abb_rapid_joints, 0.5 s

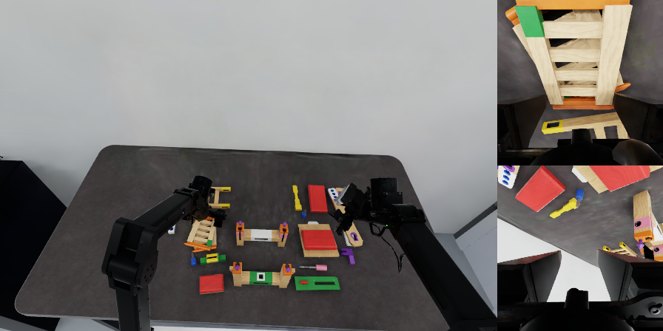R joints 3 83 72 -40 -23 -40, 381 -217 198, 52 43 -74, -74 65 -14, 41. L joints -13 113 79 -39 0 -3, 420 201 26, 27 -7 -96, 20 98 -2, 78. Camera -55 41 886, 66 1 -75, 4 -100 2
T_ROB_R: MoveAbsJ [3.2,82.8,71.7,-40.4,-23.1,-40.1], vmax, fine, tool0;
T_ROB_R: g_MoveTo 41.0;
T_ROB_L: MoveAbsJ [-13.4,113.5,79.5,-39.0,0.4,-2.6], vmax, fine, tool0;
T_ROB_L: g_MoveTo 78.4;

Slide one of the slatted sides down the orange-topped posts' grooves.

T_ROB_R: MoveAbsJ [5.7,80.6,72.1,-42.8,-20.9,-35.4], vmax, fine, tool0;
T_ROB_R: g_MoveTo 41.3;
T_ROB_L: MoveAbsJ [-13.6,112.0,80.1,-40.2,0.8,-2.8], vmax, fine, tool0;
T_ROB_L: g_MoveTo 37.7;
